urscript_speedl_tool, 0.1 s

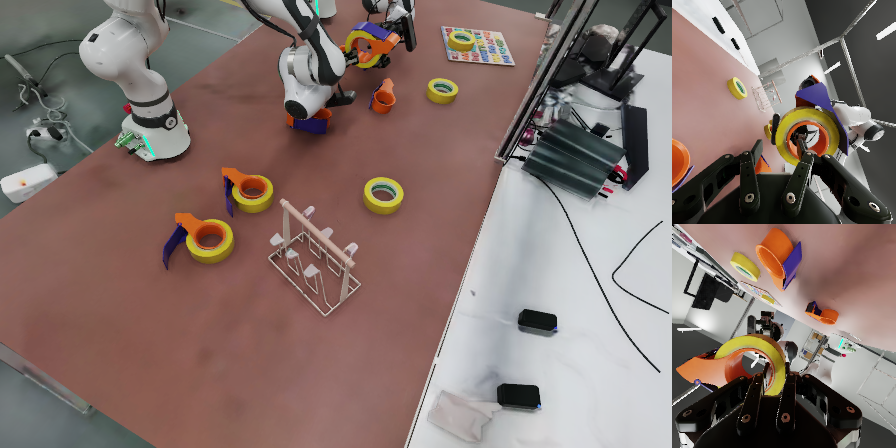R 87 643 1166, 45 3 89, -79 49 38, 28. L 166 667 1195, -42 1 -91, -37 -92 16, 61. Camera 873, 5 80 60, 100 -6 0

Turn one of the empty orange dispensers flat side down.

speedl(in_tool([0.025, 0.015, -0.076, -0.21, 0.28, -0.53]), a=5) # right
rq_move(254) # right
speedl(in_tool([0.011, -0.029, -0.021, 0.31, -0.20, 0.10]), a=5) # left
rq_move(82) # left
